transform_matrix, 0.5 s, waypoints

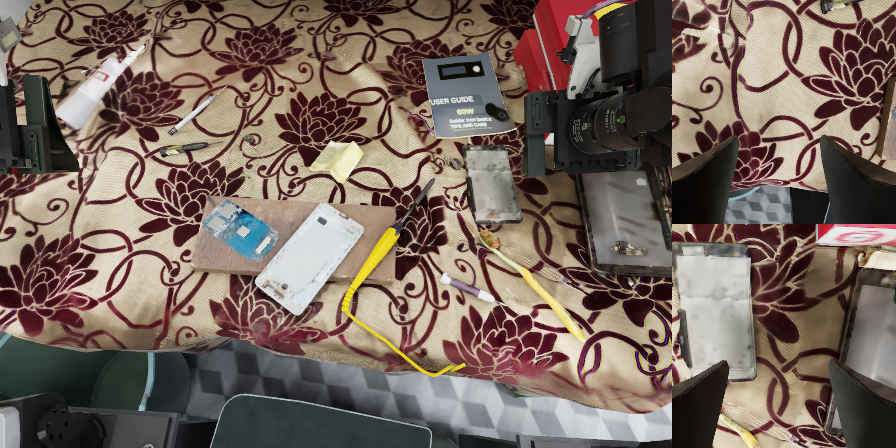R 381 -272 86, 52 -2 -85, 7 -100 6, 76. L 313 380 161, 56 1 -83, 1 -100 0, 61. Camera 54 -1 558, 43 5 -90, 5 -100 -3
right matrix: 0.850 0.067 0.523 0.381 0.088 -0.996 -0.017 -0.272 0.520 0.060 -0.852 0.086; gripper: 0.076
left matrix: 0.830 0.014 0.558 0.313 0.012 -1.000 0.007 0.380 0.558 0.001 -0.830 0.161; gripper: 0.061

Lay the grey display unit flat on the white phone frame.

right matrix: 0.949 0.058 0.309 0.414 0.060 -0.998 0.004 -0.216 0.309 0.015 -0.951 0.047; gripper: 0.087
left matrix: 0.831 0.014 0.556 0.313 0.013 -1.000 0.006 0.380 0.557 0.002 -0.831 0.161; gripper: 0.060
